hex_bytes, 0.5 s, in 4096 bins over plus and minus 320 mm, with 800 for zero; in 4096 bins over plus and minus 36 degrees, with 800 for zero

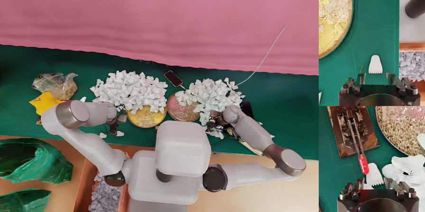R 351 1222 465, -26 96 6, 22 0 97, 43. L -252 1170 423, 0 100 0, -9 0 -100, 46. Camera 1236, 2 89 46, 100 -2 0

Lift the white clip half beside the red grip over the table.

7FC7FB80080080080084A800800800800800800798
